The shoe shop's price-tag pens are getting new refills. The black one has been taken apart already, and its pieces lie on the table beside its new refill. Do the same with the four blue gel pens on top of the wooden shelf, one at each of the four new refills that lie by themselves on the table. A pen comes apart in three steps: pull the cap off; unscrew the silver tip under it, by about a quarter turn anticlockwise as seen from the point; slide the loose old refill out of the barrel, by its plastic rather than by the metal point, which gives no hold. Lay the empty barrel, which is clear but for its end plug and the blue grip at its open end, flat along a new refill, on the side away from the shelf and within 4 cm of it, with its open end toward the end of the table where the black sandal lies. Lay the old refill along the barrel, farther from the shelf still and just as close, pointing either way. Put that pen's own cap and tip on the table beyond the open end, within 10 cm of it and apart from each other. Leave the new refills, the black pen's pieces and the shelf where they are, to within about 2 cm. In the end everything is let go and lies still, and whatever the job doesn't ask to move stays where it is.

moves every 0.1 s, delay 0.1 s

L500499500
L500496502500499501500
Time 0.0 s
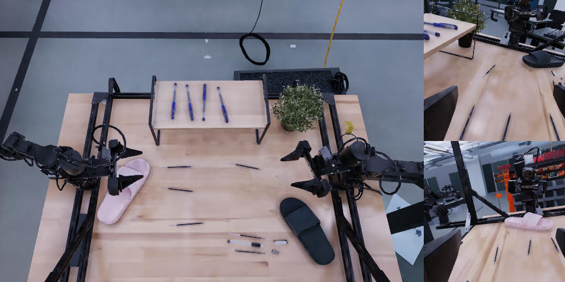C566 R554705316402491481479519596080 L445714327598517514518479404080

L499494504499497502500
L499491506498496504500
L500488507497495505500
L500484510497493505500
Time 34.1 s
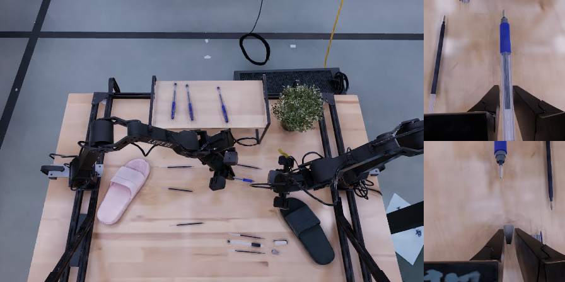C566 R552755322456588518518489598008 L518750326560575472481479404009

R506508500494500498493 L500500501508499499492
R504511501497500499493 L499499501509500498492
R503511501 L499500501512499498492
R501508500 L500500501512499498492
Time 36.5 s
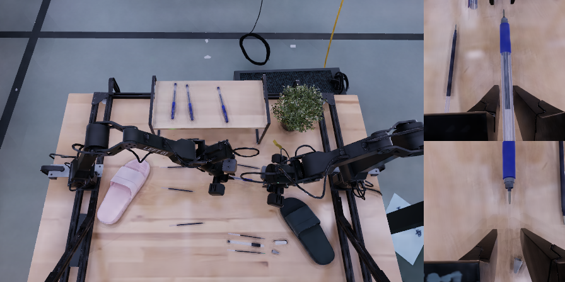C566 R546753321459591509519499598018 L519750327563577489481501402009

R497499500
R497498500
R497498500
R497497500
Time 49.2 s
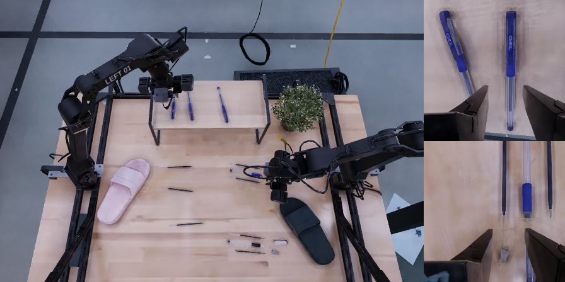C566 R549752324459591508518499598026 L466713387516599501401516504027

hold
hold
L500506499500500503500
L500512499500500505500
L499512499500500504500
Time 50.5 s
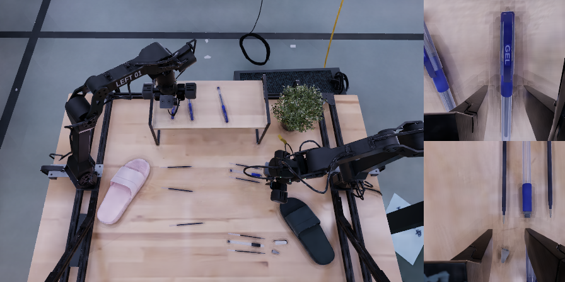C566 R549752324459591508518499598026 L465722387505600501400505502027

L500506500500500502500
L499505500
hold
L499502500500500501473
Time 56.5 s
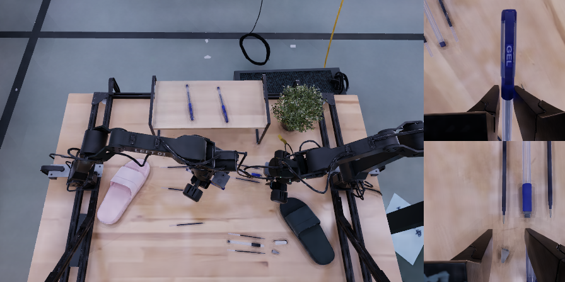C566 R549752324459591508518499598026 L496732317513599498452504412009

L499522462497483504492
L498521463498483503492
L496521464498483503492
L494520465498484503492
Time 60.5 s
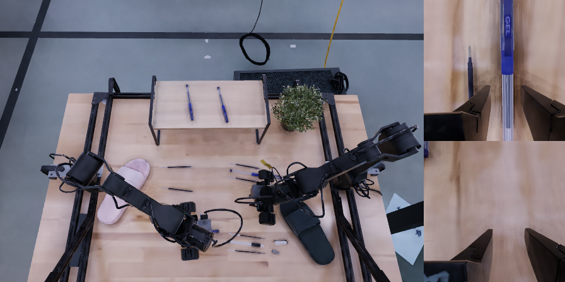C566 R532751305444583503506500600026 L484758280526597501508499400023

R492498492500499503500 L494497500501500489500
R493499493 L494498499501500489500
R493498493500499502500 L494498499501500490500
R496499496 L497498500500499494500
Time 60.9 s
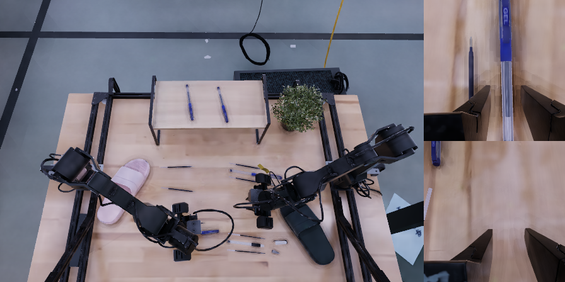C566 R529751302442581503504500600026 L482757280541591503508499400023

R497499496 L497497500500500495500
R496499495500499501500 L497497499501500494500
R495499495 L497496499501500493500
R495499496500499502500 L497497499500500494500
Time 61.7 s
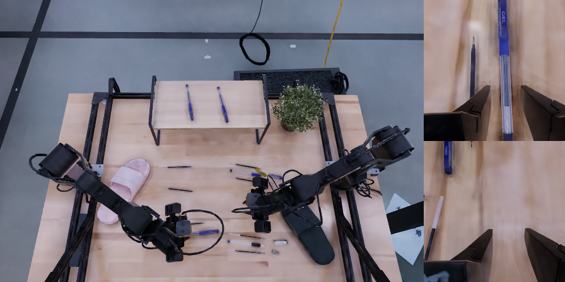C566 R527751299440580501502500600026 L479755280555584504508499400023

R498499498 L498498500500500496500
L499496500500500495500
L499496499501500494500
L499495500501500494500
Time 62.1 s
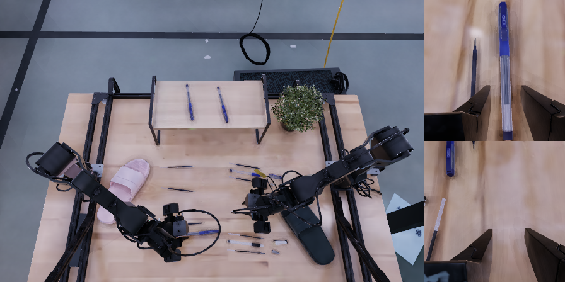C566 R526750299439580501502500600026 L479754280560580504509499400023

L498496500501500494500
L498496500500500494500
L499496500500500495500
L499496500500500496500
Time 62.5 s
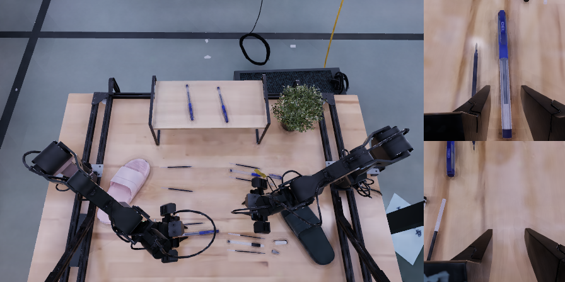C566 R526750299439580501502500600026 L478753280566575505509499400023

L499498500
hold
hold
hold
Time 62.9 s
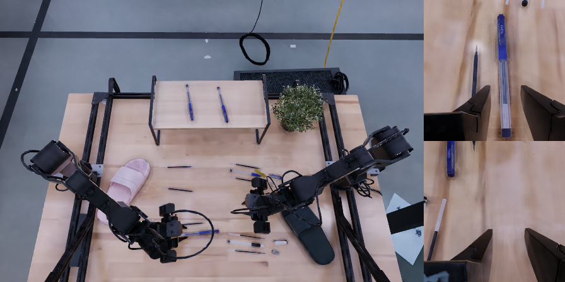C566 R526750299439580501502500600026 L478752280568573505508499400023

R496500496500500501500 L502505500
R492500492500499502500 L504511500500499500500
R493500493 L504510500
R493499493500498502500 L504510500
R492499491500498502500 L506511500
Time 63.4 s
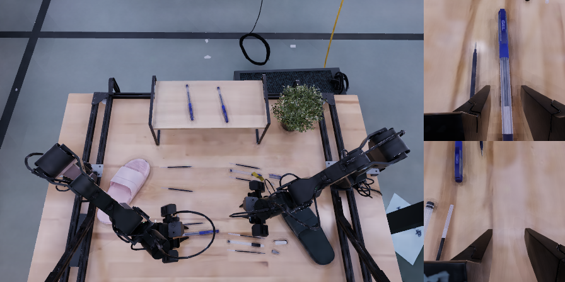C566 R524751296438578500500500600026 L479755280568574506509499400023

R493499493 L505509501
R492499492500499502500 L502506500
R491499491500499503500 L501506500
R493499493 L500505499
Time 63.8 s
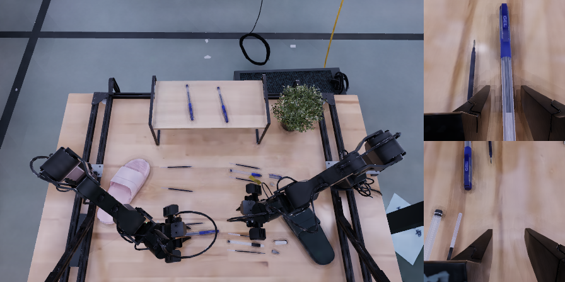C566 R521751293437577499498500600026 L481758280568573506510499400023

R493499493500499502500 L499503500
R491500492500498502500
R493499492
R493499493501499502500 L500500500500499500477
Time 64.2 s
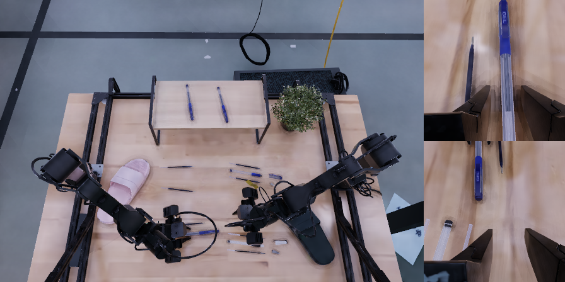C566 R518751290434575498497500600026 L480760280568573506509499400023

R492499492500499502500 L500500500500499500477
R492499493 L500500500500500500488
R493499493500499502500 L500496500500500500492
R494500493 L501493500500500500492
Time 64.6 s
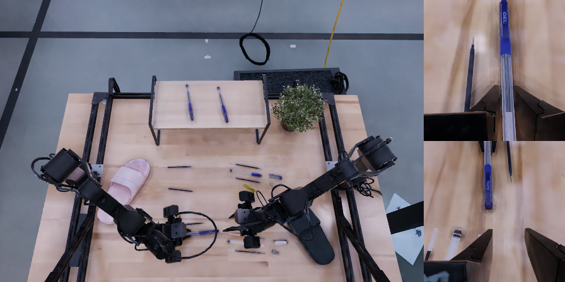C566 R515750287432574497495500600026 L480759280568573506510499400009

R494499493500499502500 L500492500500500500492
R495499495 L500492500
R496499496500499502500 L501493500
R495499495 L501493500
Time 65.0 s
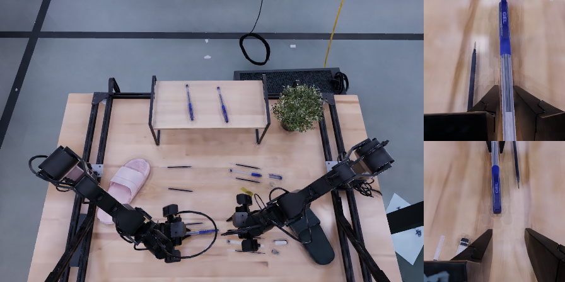C566 R513751285431572496494499600026 L480757280567574506510499400009

R496499496 L501493500
R496499497500499501500 L501494500
R497500497 L501495500
R497500497 L501495500
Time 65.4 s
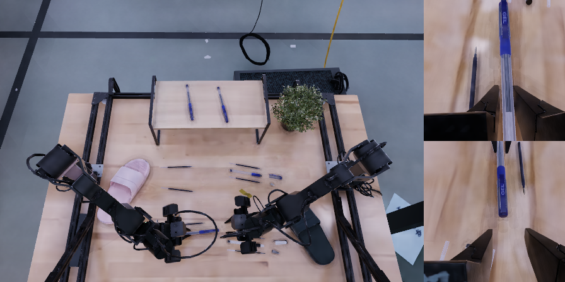C566 R511750283430571495492499600026 L481755280568573506510499400009

R498500497 L500495499
R499499498 L500495499
L501496500
L501495500
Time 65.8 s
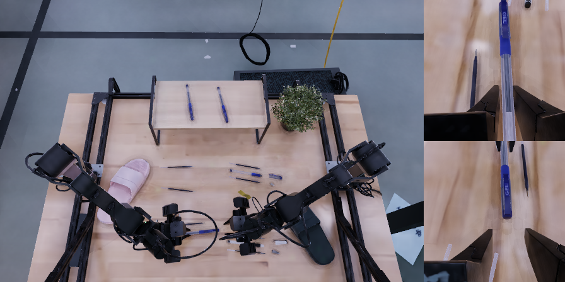C566 R510750282430571495491499600026 L481753280567574506510499400009

L501495500500501499492
L501495500
L500495500
L500495500
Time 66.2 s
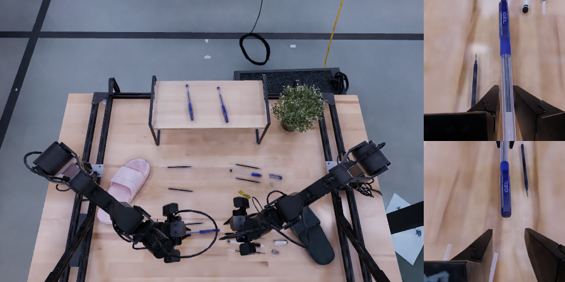C566 R510750282430571495491499600026 L481752280568573505508500400009

L500496500
L501497499
hold
hold
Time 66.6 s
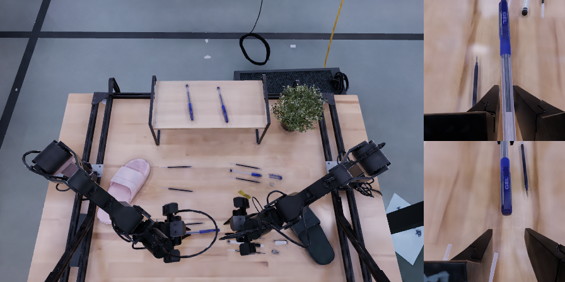C566 R510750282430571495491499600026 L481751280568573505508500400009

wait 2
R493502499
R488504498
R491503499
R491502498
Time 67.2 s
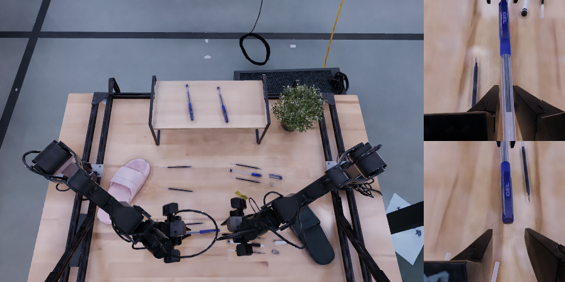C566 R508751282430571495492499600026 L481750280568573505508499400009

R488502498
R490501498
R491501499
R488501498
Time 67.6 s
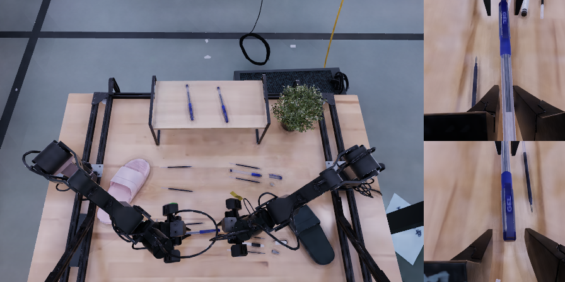C566 R504752281430571495492499600026 L481750280568573505508499400009

R491501499
R496501500500500501474
R498500500500500501474
R498501500500500500485
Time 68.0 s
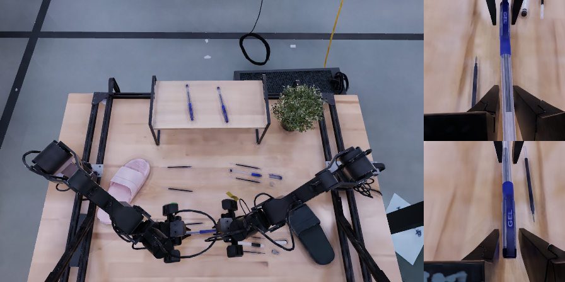C566 R501752281430571495492499600015 L481750280568573505508499400009

R499501500500500500487
R505500501500500500487 L495500500
R511500501500500499487 L491501500
R514502502 L487501499
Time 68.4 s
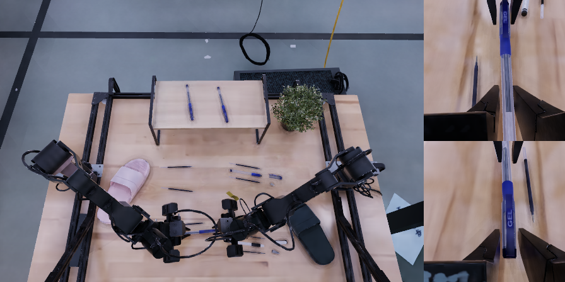C566 R501752281429570495492499600014 L480750280568573505509499400009

R515503501 L486502498
R511507503 L492500499
R508511504 L497501500
R504509504
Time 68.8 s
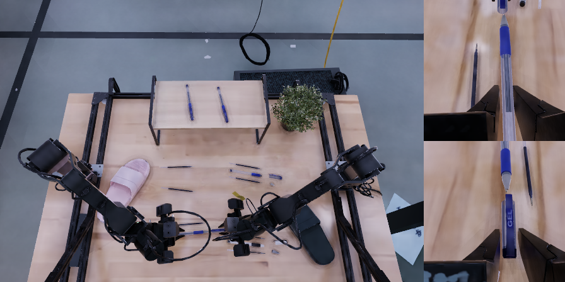C566 R506753281430571495492499600014 L476750279568573505508499400009

R503509506 L500500501
R502510509 L501500502
R502508508 L501501502
R501507509 L500501501
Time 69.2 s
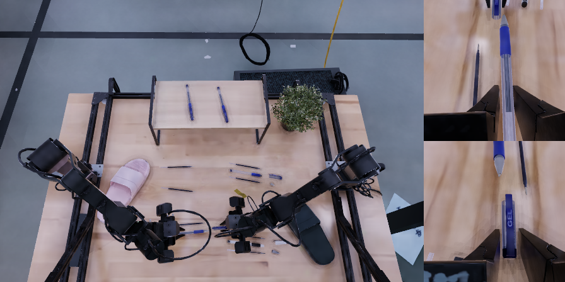C566 R507756284430571495492499600014 L476750280568573506509499400009

R500507511501500501490 L500500502
R500506510
R500506504 L501500502
R501506501 L502500502
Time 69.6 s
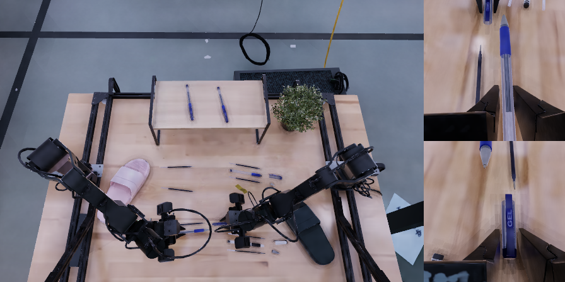C566 R507759287429570495492498600014 L477750280568573506509499400009

R501504500500500499514 L501500502
R500501500500500499511 L501501502
R500498500500500500509 L500501502506501501492
R501496500 L500500501511501502492
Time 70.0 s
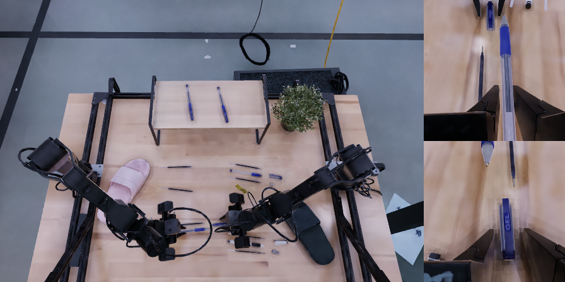C566 R507760288429570496492498600024 L477750281568573506509500400009

R499493499494500499500 L500500500513500502492
R498491498488500499500 L500500500512500501492
R498491497488500499500 L500500500509500501492
R497494497490500499500 L500500500508500501492
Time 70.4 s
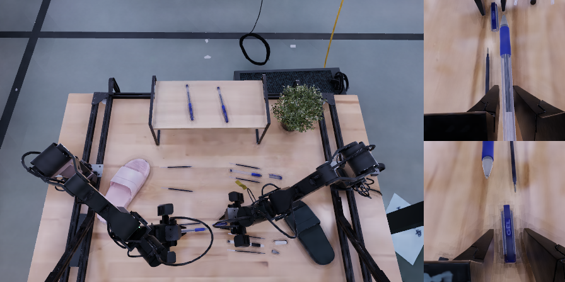C566 R507757287430570489492508599024 L477750281567572518508516402009

R495496495490499499500 L500500500508500500492
R494497495490499499500 L500500500508500500492
R494497496492500499500 L500500499507500501492
R496499496493500499500 L500500500506500501492
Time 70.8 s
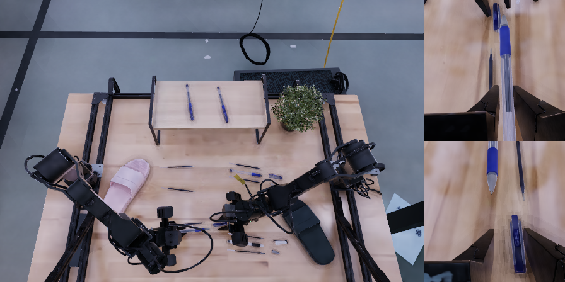C566 R505755285430569479492522597024 L477751281566570525508527404009

R496499496493500499500 L500500500505500500492
R496499496493499499500 L500500500505500500492
R496498497494499500500 L500500499505500501492
R497499498495500500500 L500500500505500501492
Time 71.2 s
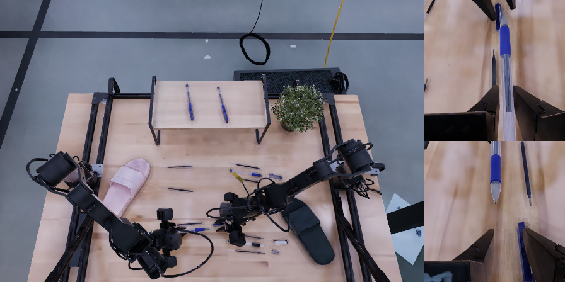C566 R503755284431567473493530595024 L477750281566569530508534406009

R497499497495500500500 L500500500504500500492
R498500498497500499500
R498499498497500499500 L501500500503500500492
R497497499496500500500 L500500500504500501492
